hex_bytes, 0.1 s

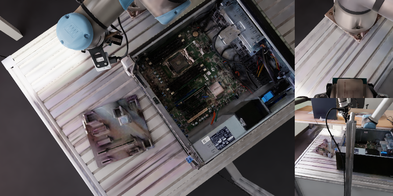R -130 902 261, 7 97 24, 96 0 -28, 51. Camera 1092, 0 100 7, 100 0 0

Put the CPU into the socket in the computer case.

8068F27B88367F973FDDC
